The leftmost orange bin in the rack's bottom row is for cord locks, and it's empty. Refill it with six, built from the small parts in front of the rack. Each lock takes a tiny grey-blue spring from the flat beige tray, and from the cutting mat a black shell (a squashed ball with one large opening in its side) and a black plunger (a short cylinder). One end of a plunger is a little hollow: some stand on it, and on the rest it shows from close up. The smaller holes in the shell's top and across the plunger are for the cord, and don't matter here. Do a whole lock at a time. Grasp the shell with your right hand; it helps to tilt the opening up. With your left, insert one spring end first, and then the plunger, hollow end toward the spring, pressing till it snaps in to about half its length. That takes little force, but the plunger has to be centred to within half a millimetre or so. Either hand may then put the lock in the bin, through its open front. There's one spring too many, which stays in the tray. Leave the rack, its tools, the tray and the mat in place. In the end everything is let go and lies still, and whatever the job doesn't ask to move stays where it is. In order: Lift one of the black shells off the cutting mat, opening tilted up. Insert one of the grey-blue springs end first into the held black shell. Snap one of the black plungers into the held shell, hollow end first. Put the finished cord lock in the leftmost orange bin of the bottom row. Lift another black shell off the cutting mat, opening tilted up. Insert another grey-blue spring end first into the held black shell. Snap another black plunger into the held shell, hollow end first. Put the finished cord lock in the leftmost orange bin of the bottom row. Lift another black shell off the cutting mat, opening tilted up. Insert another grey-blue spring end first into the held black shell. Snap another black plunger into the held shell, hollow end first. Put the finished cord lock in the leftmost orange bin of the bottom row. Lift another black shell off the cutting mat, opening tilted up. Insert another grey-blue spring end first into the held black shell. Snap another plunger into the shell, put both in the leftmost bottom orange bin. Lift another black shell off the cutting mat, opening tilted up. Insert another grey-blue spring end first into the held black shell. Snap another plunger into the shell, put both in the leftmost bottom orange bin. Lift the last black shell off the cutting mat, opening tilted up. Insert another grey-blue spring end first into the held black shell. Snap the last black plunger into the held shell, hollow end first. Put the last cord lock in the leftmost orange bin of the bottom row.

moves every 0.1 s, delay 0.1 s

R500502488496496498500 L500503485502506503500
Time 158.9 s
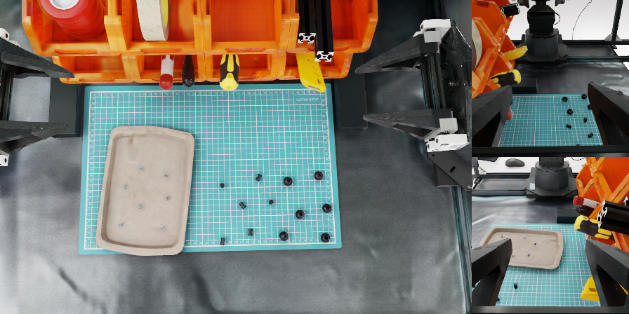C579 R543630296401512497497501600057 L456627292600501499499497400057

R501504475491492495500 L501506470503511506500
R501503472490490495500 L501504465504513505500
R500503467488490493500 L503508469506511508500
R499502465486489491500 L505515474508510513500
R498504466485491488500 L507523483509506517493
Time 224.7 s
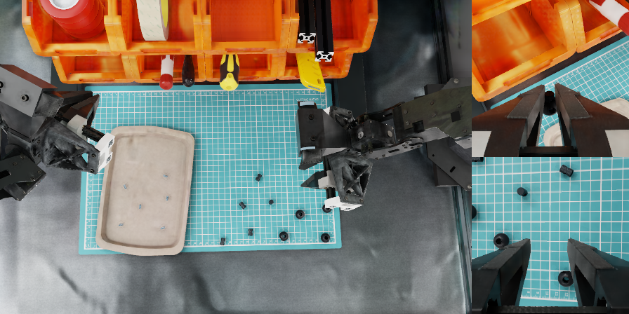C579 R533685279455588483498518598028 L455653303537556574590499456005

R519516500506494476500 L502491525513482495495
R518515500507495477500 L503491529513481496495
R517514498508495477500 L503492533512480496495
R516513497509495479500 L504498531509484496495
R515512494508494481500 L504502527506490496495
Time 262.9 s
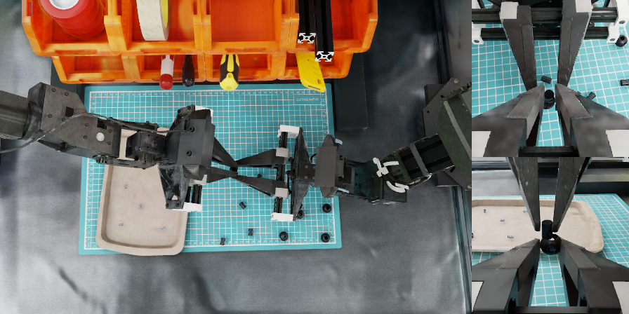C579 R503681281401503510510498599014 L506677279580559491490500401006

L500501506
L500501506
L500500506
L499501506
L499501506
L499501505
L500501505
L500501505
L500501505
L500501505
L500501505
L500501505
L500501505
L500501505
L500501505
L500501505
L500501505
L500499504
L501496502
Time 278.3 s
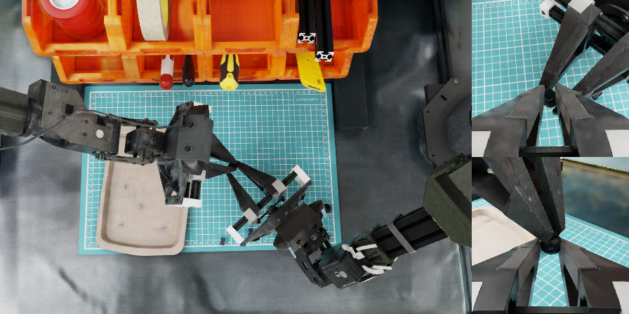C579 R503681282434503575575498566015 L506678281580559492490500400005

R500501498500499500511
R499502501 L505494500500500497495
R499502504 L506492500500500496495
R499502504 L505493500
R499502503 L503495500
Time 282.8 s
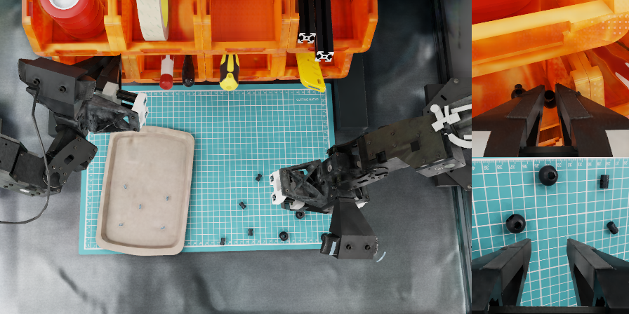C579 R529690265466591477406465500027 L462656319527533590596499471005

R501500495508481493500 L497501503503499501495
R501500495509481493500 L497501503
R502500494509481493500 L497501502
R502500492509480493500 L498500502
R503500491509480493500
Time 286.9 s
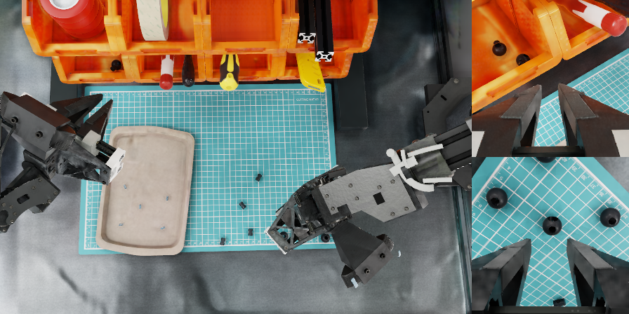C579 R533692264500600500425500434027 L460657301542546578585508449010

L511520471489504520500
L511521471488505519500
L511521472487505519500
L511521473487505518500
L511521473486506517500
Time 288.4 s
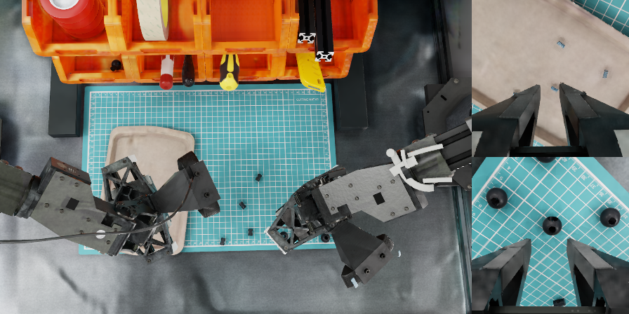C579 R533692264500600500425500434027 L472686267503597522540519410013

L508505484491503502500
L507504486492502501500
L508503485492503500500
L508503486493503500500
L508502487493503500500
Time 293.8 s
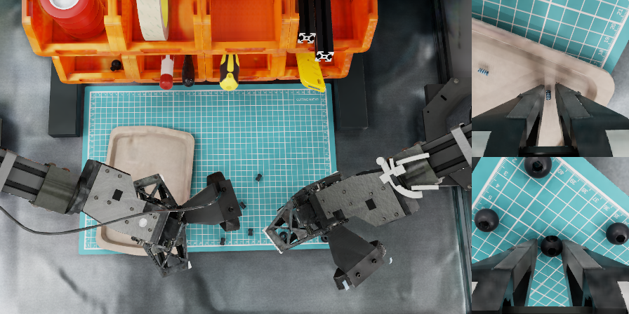C579 R533699263500600501421500439016 L476698258498600500532500405004

R500500500500500500495 L499503501
R500500500500500500495 L499503502
R500500500500500500495 L500503501
L500499501
L500496501
R500491499496505505490 L500485501498502493498
R499483499493510510490 L501474501496504486498
R497479500491515513490 L506470504494505480498
R493479501490516514490 L511472505493505477498
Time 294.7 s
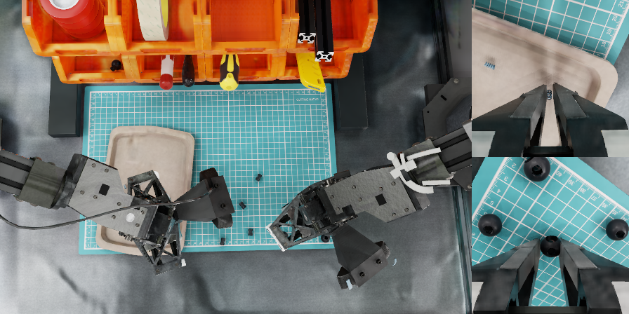C579 R534697263494600497417493445013 L475696258506600497530496405002

R491484504490517513490 L514478508494505476498
R489489506490519512490 L516480510495505476498
R488491507489520512490 L516481511496505475498
R488492507489519512490 L516481511497504475498
R487492507489519511490 L516481511498504475498
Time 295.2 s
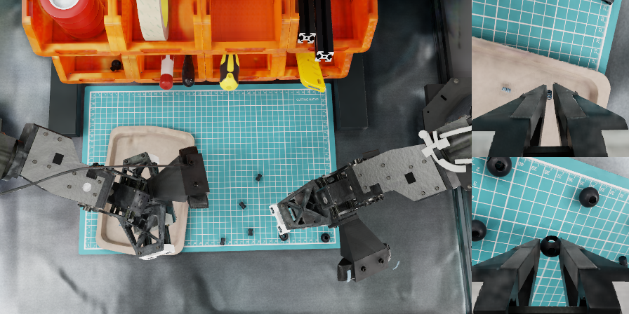C579 R532693263475596487409472470013 L481690263538592489520480404002

R487491507489520511490 L516481511499505475498
R487491507489520511490 L517481511500505475498
R487491507489519511490 L517481511500504475498
R486491508489519511490 L515481509501504476498
R490492507493513508490 L511484508502501483498
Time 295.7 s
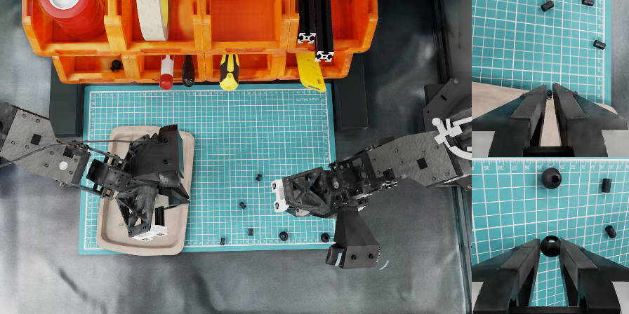C579 R528692265458589482410457501013 L487686269565574484505475403002

R490492506493513508490 L512483509501499482498
R489492506491515509490 L514482512501499479498
R488491507489516511490 L516482514503500476498
R487490508488517512490 L515485514504501476498
R487491508488518511490 L515486513506501477498
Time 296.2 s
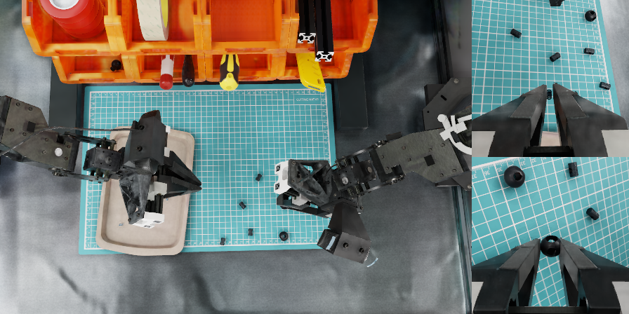C579 R525691267445581481418450527014 L492680274584552486498478403002

R486490509487519511490 L514487513507500477498
R487492509486519510490 L514486514507500477498
R488494509486518510490 L515488512507499478498
R488496509487516510490 L517490510508499478498
R488496508486516510490 L521493504508500477498
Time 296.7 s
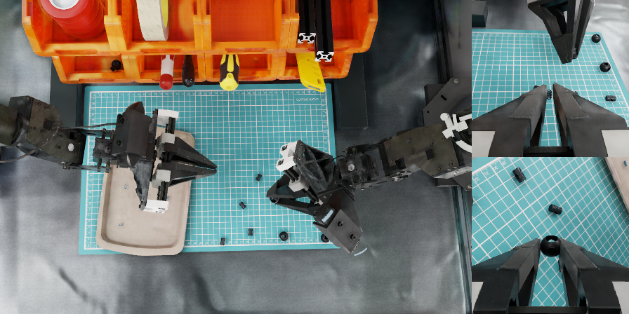C579 R520687269429568482436448557013 L499676280597523490492489401002

R489496508486515510490 L526494500507500476498
R488496509486515510490 L519494499505500484498
R489496509486515511490 L510493499502500491498
R489495508486514511490 L504493499501500496498
R489495507486514512490 L503493500501500497498
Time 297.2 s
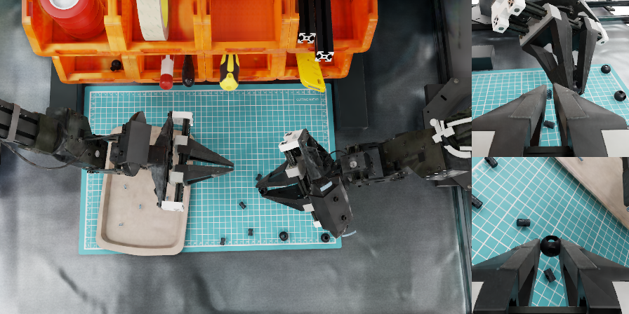C579 R515686273416553488460455580013 L505676280600503491491498400002

R489495507486513512490 L504494500
R489495507486513513490 L504494500
R489495508486512513490 L502496500
R489494507487511514490 L501497500
R489494507487511515490 L501498500
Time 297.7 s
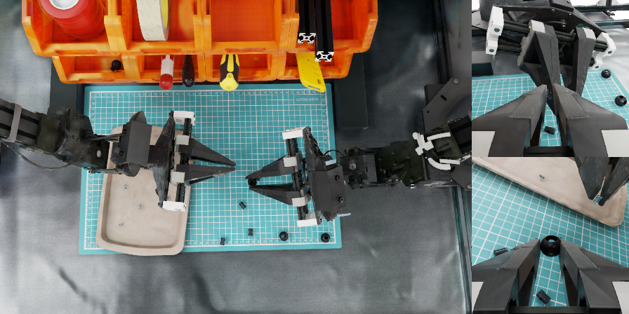C579 R511685276407537495482468593013 L506675280600501491491499400002

R487492506486510516490
R490492503491506512490
R491492503493505511490
R491492503492505512490
R491492502491505512490
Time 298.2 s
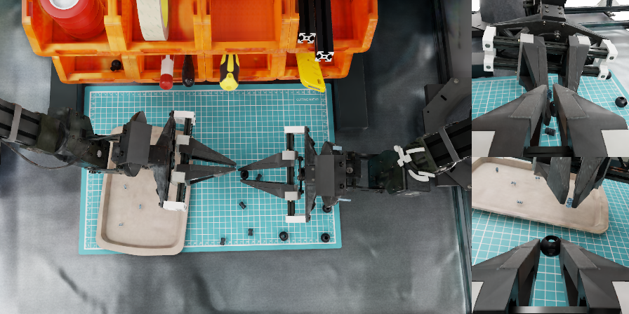C579 R507683279402519504500484599014 L506674280600501491491499400002

R491493503492505513490
R490493503492505513490
R491492503492504514490
R494493501495503509490
R496494500498501505490
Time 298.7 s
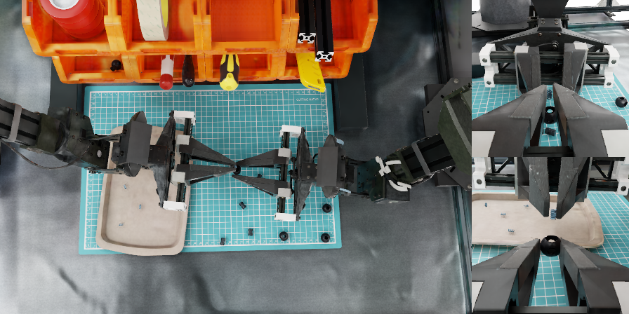C579 R504682281401504510510497600014 L506674280600501491491499400002

R498495498499500503490
R498495499
R498496499
R498496499
R499497499
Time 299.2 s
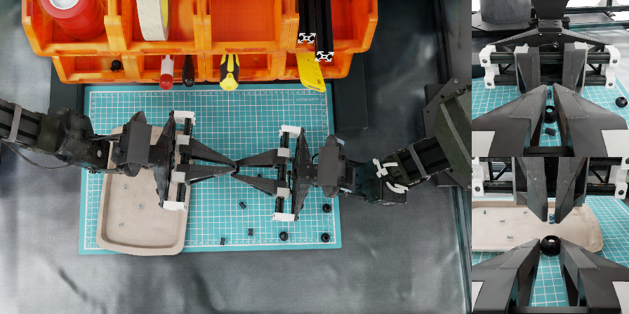C579 R504681281401501510510499599014 L506674280600501491491499400002

hold
hold
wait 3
L500501499
L500503499
L500504499
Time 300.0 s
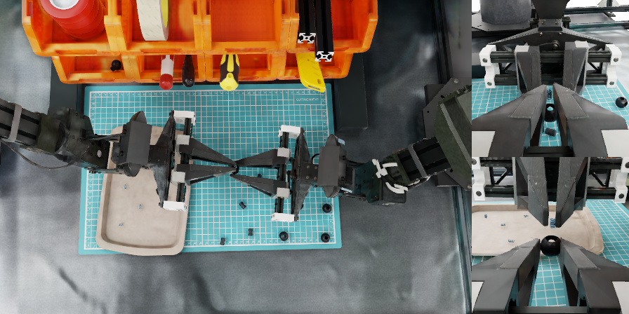C579 R504681281401500510510499599014 L506674280600501491491499400002

L500506499
L500508499
L500509499
L499510499
L499511499
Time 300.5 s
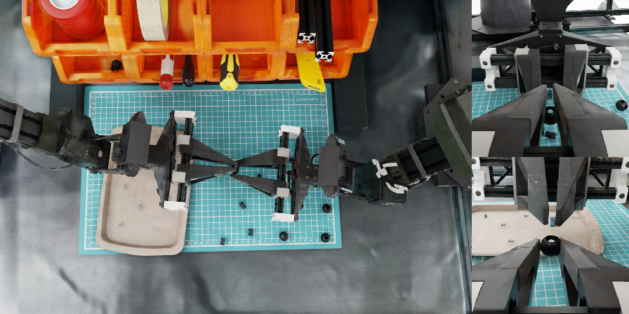C579 R504681281401500510510499599014 L506674280600499491491499400002

L499510499
L500508499
L499508500
L499508499
L499507499
L499508499
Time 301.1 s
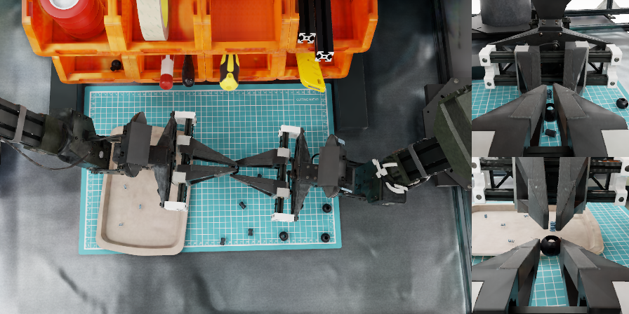C579 R504681281401500510510499599014 L506675280600499491491499400002

L499505499
L499504499
L499502500
hold
hold
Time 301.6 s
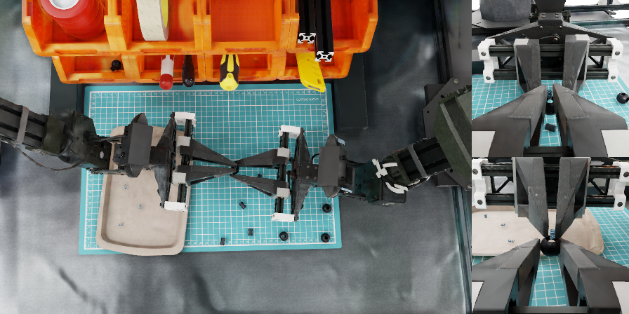C579 R504681281401500510510499599014 L506676280600501491491499400002

hold
L500501500500500500514
L500500500500500500508
hold
hold
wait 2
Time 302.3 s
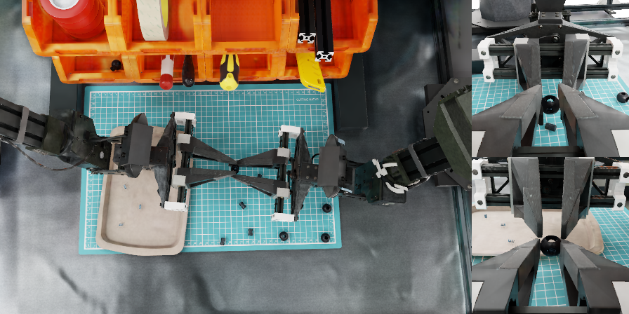C579 R504681281401500510510499599014 L506677280600501491491499400010

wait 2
L490495501505500504500
L479491502511500508500
R515498502499501500490 L482490502514501510500
R529494505498502500490 L490495501515501510500
R528494504 L496499500511501508500
R530489504498500501490 L500502499511502508500
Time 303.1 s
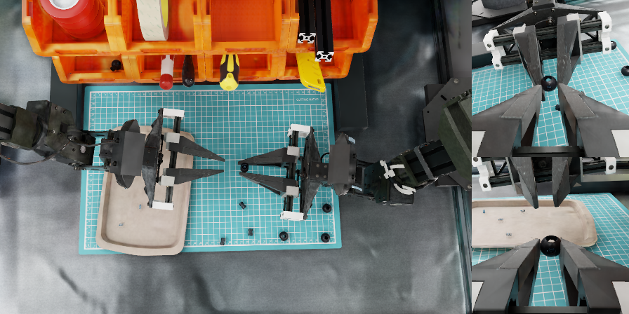C579 R509681281401501512512500599014 L501675281599514491489516402010

R535489506498501501490 L502503500513502509500
R529490505 L503500499511502507500
R531490505 L506498499511503507500
R536489507501500501490 L508498499513504507500
R530491506 L507496499510503505500
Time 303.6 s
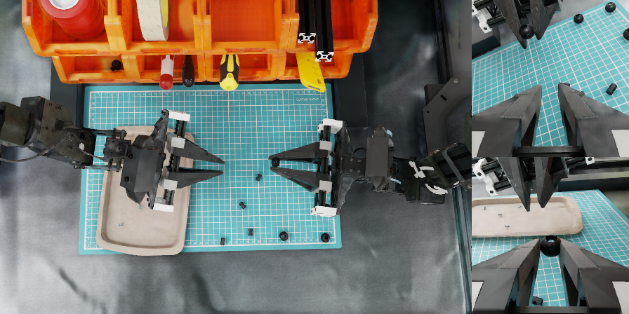C579 R521678283401500513513502599014 L501679280595530491481533408010

R532492505502498500490 L506497499510503506500
R537492507503498499490 L507497499512504507500
R530492506503498499490 L507496499509503506500
R517495504 L508496499510504507500
R507497504 L509497499513506508500
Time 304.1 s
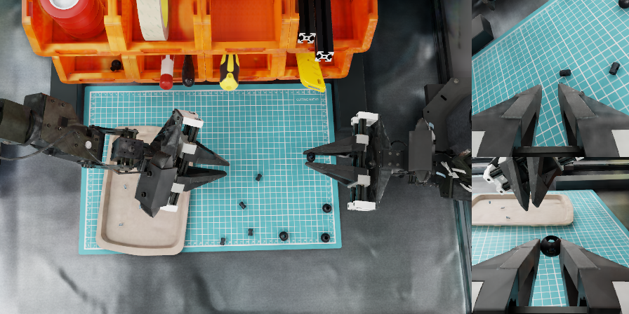C579 R534675285400500510510500600014 L503681280590544491469546417010

R504498504 L509497498515507510500
R504499503 L509498499514508510500
R504500503 L509497498513509510500
R504499503 L509497499514509511500
R503499502 L510498500514509511500
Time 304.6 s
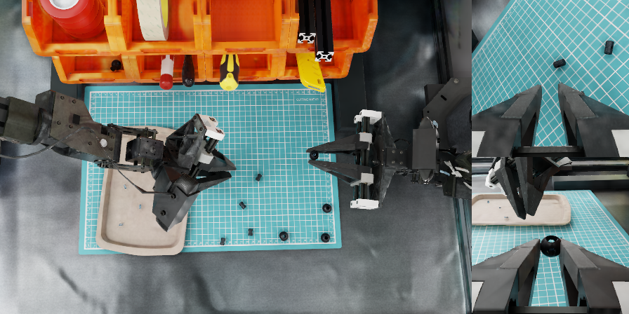C579 R535675285401500510510499599014 L505684279580559492452557433010

R502500501 L510499498511509512500
L508502497508508511500
L506502501508504508500
L507502504511506508500
L508503502513511510500
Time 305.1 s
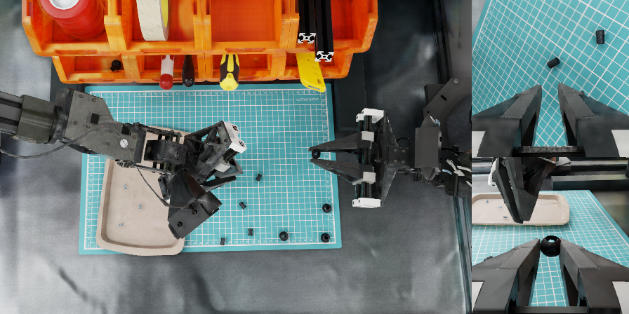C579 R535674286401500510510499599014 L507685279567574492432557454010

L509503500512513512500
L508503498510512513504
L508503498509512514500
L508503498509512514500
L508503498508513513500
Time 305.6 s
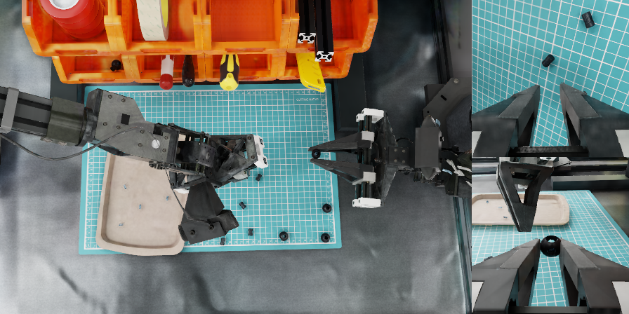C579 R535674286401500510510499599014 L510687279550587495414548482013

L508502498507513513500
L507503498507514513500
L508502498506514513500
L508501498506514513500
L507501498505515513500
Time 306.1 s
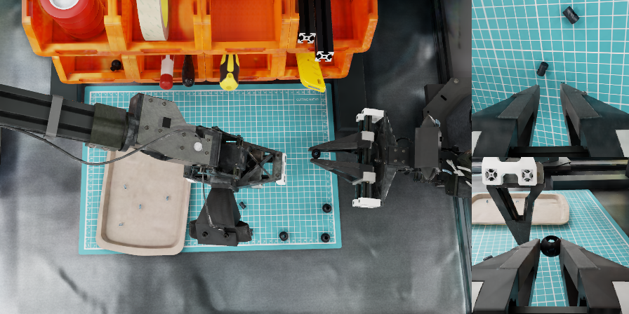C579 R535674286401500510510499599014 L512690279529596497405529509013

L507501497505515514500
L507500497504515513500
L507500497503516513500
L505498498502510508500
L505497498501509508500
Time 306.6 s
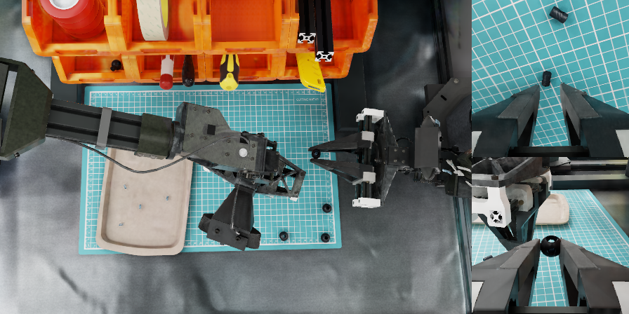C579 R535674286401500510510499599014 L515693278509600499407508535013

L506497498501512509500
L504497498500510508500
L502495498500504504500
L502493498
L502493498
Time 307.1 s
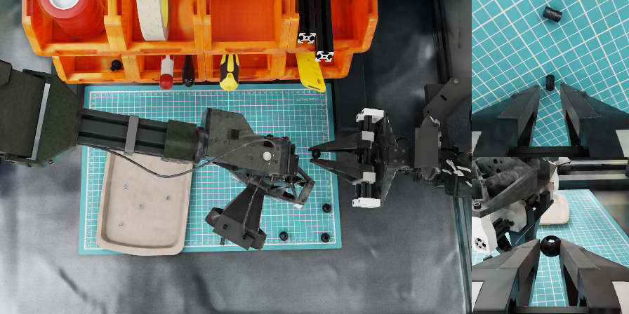C579 R535675286401500510510499599014 L516695278498600501412498547013

L502493498
L501493499
L501495499
L501496499
L501496499
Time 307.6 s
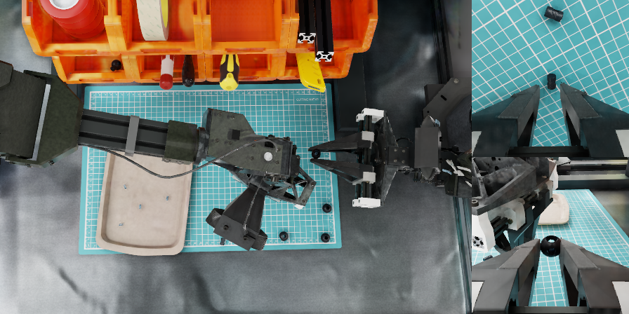C579 R535675286401500510510499599014 L516694278498600501412498547013

L501496500
L500497500
L501497500
L501497500
L501497500
L500498500
L500498500
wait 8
